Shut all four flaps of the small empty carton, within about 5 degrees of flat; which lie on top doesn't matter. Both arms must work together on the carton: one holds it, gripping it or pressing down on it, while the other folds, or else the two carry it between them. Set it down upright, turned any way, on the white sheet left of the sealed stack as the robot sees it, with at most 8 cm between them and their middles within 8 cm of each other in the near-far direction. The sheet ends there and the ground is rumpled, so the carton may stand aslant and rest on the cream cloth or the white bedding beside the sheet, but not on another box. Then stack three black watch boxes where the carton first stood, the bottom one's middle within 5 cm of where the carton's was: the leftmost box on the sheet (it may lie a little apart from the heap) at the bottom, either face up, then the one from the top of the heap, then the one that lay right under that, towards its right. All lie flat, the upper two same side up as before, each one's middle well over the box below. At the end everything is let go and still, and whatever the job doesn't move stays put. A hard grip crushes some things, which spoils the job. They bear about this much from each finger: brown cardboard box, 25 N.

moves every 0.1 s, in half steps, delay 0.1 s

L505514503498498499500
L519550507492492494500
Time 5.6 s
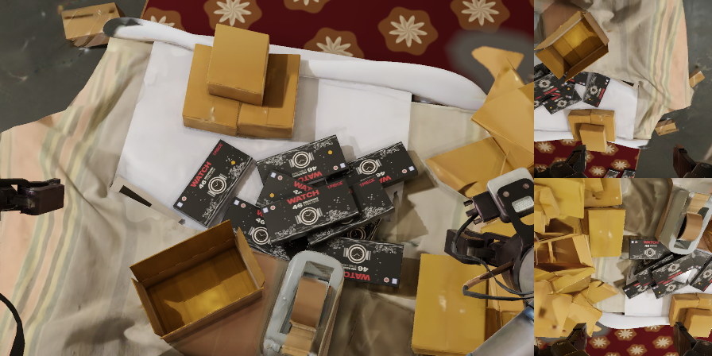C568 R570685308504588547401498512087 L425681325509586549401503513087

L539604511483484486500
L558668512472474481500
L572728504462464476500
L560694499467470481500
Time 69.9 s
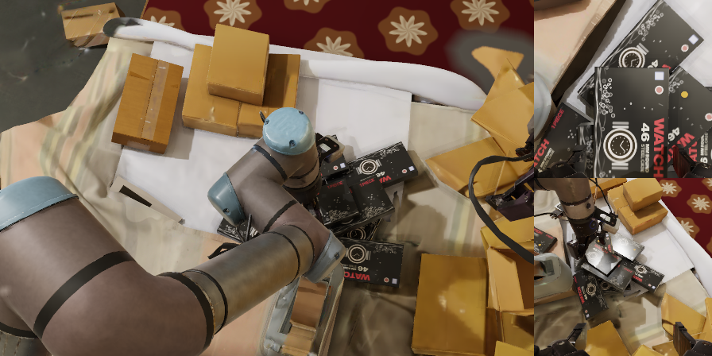C568 R588718341470593522559500581087 L521794356516599495470510595087

L504534499
L506534498
L503532497
L503528497
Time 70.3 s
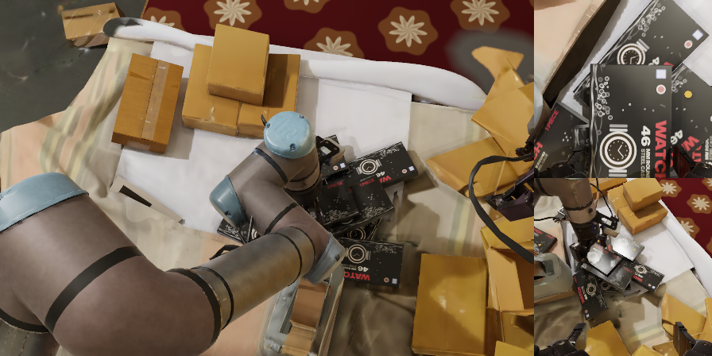C568 R588718341470593522559500581087 L521798356517598495471510595087

L501520498
L501514498
L499510498499502498460
L499506498499502498460
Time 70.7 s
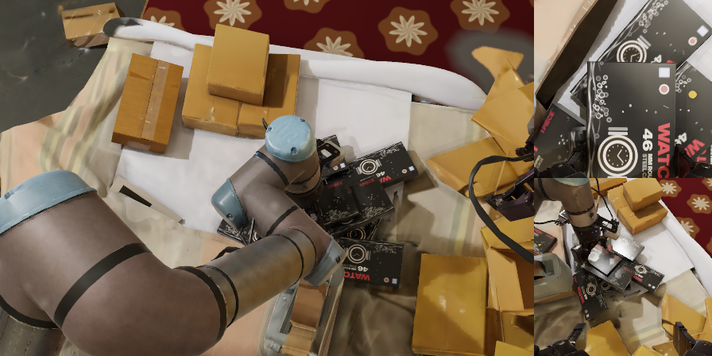C568 R588718341470593522559500581087 L522800356517598495471510595087

L499504498499502498460
hold
L498500499500500500460
L498500499500500500460
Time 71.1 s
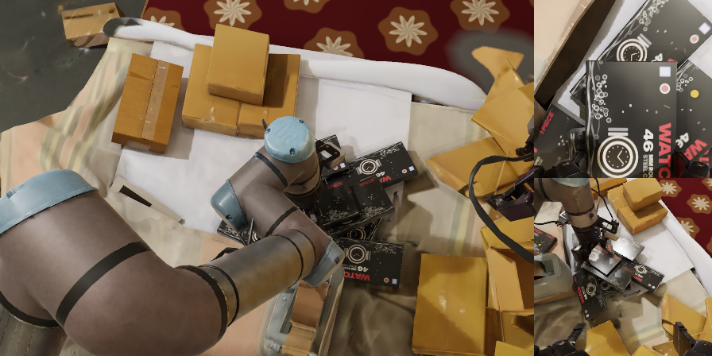C568 R588718341470593522559500581087 L522801356518598495471510595081

L498500499501500502460
hold
hold
hold
hold
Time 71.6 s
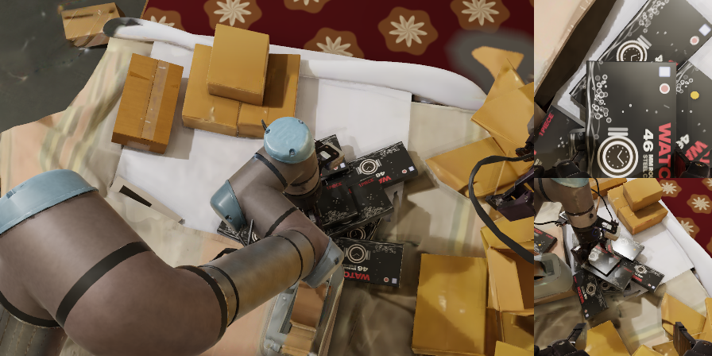C568 R588718341470593522559500581087 L522801356517598495471510595081

L502490499
L502482499
L492448500
L484414501500496500490
L445394497502492506490
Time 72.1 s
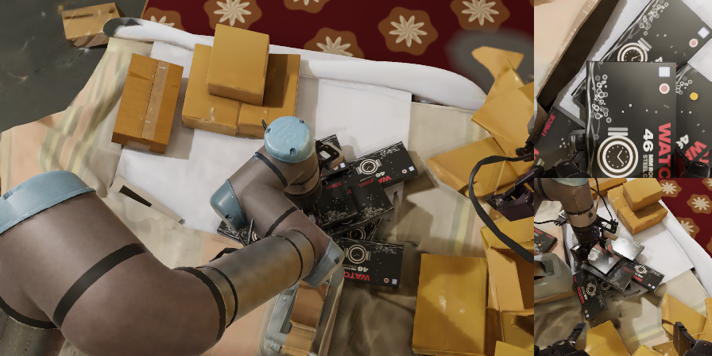C568 R588718341470593522559500581087 L521798356516598495471510595081

L407386496503488510490
L375386493504486513490
L355386491505484517490
L385414492504486513490
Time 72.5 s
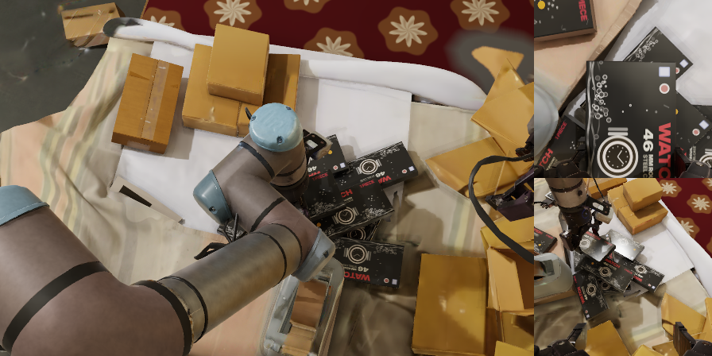C568 R588718341470593522559500581087 L509785355512599496466508594081

L378414490504486513490
L374414489505486515490
L359406489503484516490
L347398489503482518490
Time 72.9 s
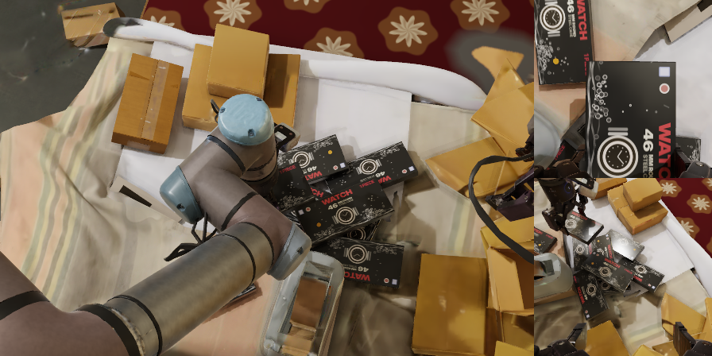C568 R588718341470593522559500581087 L496776354507600498461505592081

L381420491502486514490
L417442493503490510490
L453466497502494506490
L477480499
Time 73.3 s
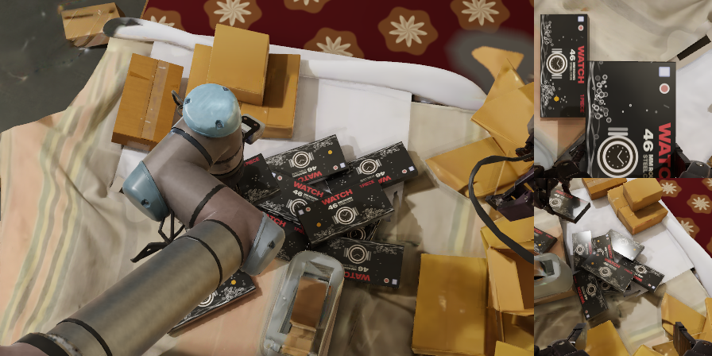C568 R588718341470593522559500581087 L480766353500600499456501590081

L490488501
L496492501
L499496502
L501498502
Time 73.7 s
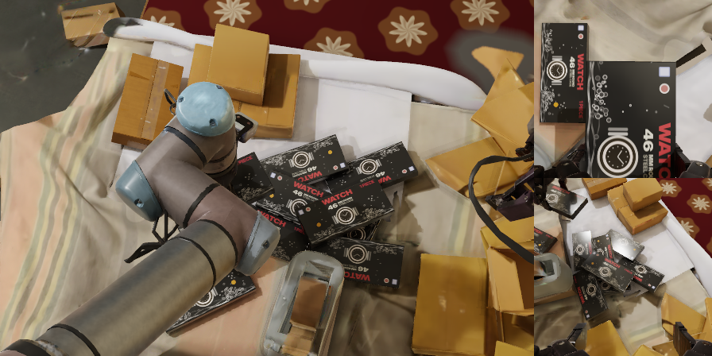C568 R588718341470593522559500581087 L479765352500600499455501589081

hold
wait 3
L504512484
L499544442
L491584384
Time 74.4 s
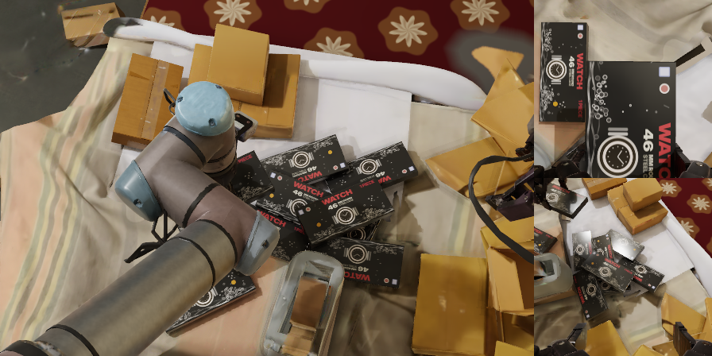C568 R588718341470593522559500581087 L479765352500600500455500589081

L474620328499500502490
L455638290
L458610329
L447600334
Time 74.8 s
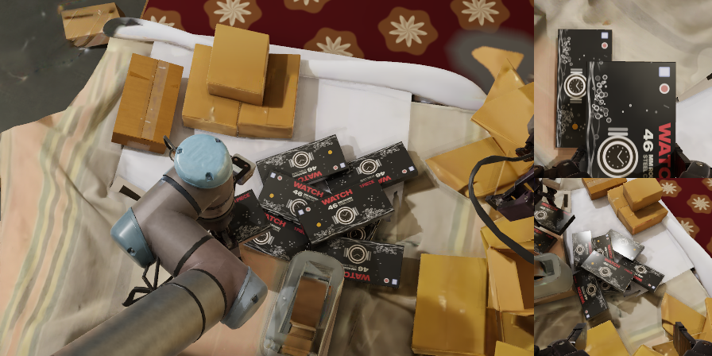C568 R588718341470593522559500581087 L476779332499600499455500589081

L451576370
L462552407
L474532441
L484518467
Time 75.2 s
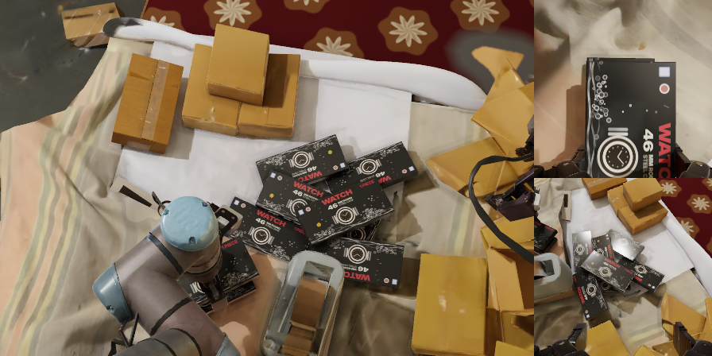C568 R588718341470593522559500581087 L472787319499600499455500589081

L491510482
L495506491
L496502495
hold
